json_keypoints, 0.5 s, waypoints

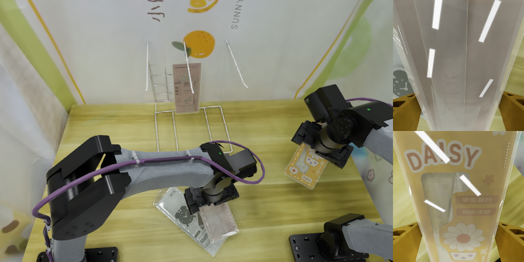R 233 -323 148, 31 -26 -92, -64 -77 0, 83. L 136 -23 42, 2 -5 -100, 28 -96 5, 83. Camera -73 52 709, 56 -6 -83, -7 -100 3
{"right": {"points": [196.5, -291.5, 257.5, 266.3, -283.3, 147.5, 200.4, -362.2, 147.8]}, "left": {"points": [133.1, -17.0, 161.7, 150.3, -72.3, 44.6, 121.0, 26.8, 39.2]}}

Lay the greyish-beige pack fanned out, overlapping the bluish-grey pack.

{"right": {"points": [196.6, -291.5, 257.5, 260.8, -290.0, 147.5, 206.1, -355.4, 147.8]}, "left": {"points": [130.3, -11.5, 144.4, 139.0, -52.0, 24.0, 114.8, 29.7, 24.9]}}
